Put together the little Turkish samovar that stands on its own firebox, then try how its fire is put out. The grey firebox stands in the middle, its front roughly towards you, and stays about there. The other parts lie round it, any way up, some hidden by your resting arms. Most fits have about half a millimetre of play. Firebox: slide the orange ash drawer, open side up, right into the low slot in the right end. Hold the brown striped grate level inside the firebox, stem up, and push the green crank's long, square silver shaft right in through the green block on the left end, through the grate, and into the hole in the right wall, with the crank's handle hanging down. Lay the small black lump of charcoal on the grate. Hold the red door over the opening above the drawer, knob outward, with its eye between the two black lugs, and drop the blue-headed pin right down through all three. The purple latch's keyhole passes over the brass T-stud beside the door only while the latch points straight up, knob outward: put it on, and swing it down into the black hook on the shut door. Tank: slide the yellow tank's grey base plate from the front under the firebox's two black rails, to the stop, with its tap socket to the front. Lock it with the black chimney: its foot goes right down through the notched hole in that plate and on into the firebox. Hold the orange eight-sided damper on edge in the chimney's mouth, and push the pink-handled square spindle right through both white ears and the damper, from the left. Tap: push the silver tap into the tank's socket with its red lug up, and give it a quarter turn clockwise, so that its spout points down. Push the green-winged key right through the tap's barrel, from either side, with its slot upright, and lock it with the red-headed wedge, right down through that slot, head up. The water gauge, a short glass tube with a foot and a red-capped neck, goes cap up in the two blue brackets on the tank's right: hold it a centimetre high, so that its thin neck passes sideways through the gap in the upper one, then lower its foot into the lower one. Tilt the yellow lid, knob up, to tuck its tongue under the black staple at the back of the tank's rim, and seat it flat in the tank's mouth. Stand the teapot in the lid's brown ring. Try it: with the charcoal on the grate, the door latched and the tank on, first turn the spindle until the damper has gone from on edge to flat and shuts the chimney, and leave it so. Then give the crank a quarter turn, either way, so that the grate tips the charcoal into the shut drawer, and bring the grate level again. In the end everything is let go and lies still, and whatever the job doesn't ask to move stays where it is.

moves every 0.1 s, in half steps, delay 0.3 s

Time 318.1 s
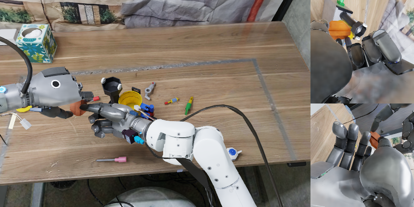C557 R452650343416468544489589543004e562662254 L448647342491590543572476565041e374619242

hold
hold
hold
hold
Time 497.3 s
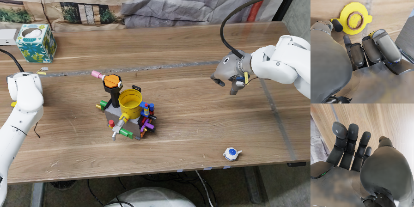C557 R560667371495599487453510588030e615617272 L383709392476594476427499568030e405642281

L498512494498500500470
L500508494498500500470
L502504496498500498491
L502506496498500498490
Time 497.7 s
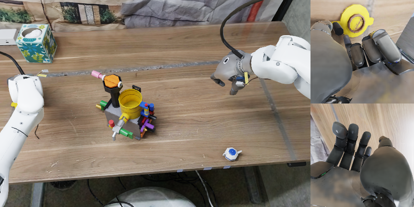C557 R560667371495599487453510588030e615617272 L382712391476594476427499568013e405643281

L502506496498500498490
L502506496
L502504496
L502504496
L502504496
L502504496
L502504496
L500504498
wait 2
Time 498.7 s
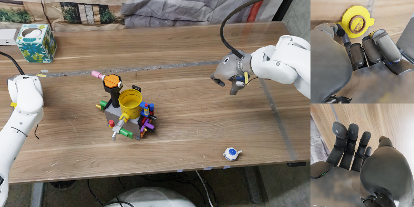C557 R560667371495599487453510588030e615617272 L382712391477594475427500568013e404642280

L500478498
L500454498
L503438476502512502490
L503432456504524502490
L510444442504528502490
L515450445504528502490
L519452447502528502490
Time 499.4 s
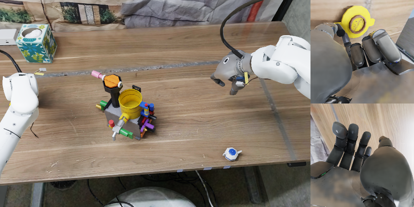C557 R560667371495599487453510588030e615617272 L385704384477594474432504573013e398641274

L519450449502526502490
L523450451504526502490
L525452453504526502490
L529452456504526502490
